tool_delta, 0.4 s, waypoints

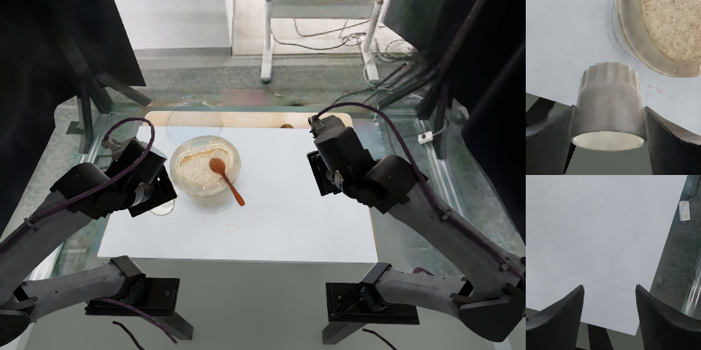R 156 625 419, -10 66 74, 93 -20 30, 48. L -252 666 383, -3 79 62, 91 -23 33, 63. Camera 883, -1 83 56, 100 1 0

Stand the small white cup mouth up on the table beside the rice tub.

R497401509509535497499 L446481557524454462487
